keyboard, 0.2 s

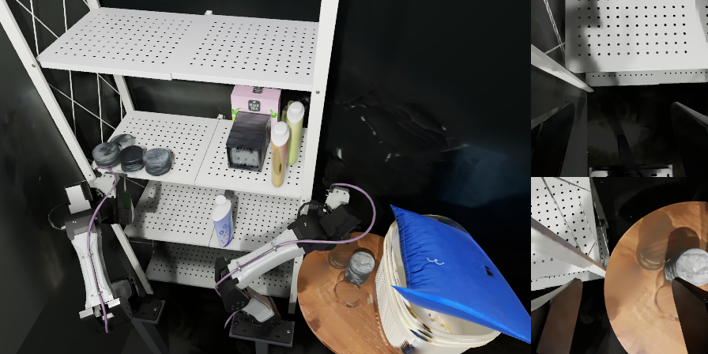R 195 907 647, 24 51 82, 96 2 -29, 81. L -467 937 721, 17 56 81, 98 -4 -18, 87. Camera 1234, 0 73 68, 100 0 0

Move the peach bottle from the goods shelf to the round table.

R> a32 r25 s2 i4 e1 l1 x1
